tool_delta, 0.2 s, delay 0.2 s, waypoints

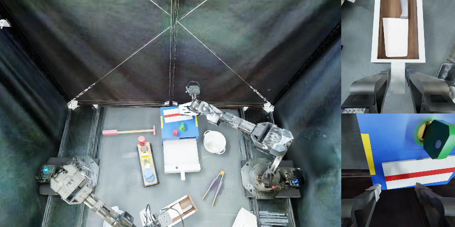R 109 1078 551, -21 88 42, -98 -16 -15, 60. L -27 1149 17, 44 86 27, 48 3 -88, 22. Camera 1228, 1 90 44, 100 -2 0

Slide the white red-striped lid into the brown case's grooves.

R507497504501501499501 L571459391498502496478
